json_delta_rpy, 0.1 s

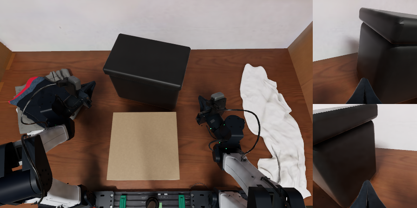R 370 -195 182, 92 36 -14, 34 -93 -12, 0. L 442 240 186, 83 -55 -9, -54 -83 13, 0. Camera 70 -22 813, 41 0 -91, -1 -100 -1

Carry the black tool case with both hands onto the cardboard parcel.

{"right": {"position": {"x": 10.9, "y": 2.6, "z": 0.4}, "rotation": {"roll": 0.7, "pitch": 0.3, "yaw": 1.4}}, "left": {"position": {"x": 16.0, "y": -1.8, "z": 0.2}, "rotation": {"roll": -0.3, "pitch": -0.3, "yaw": -2.3}}}
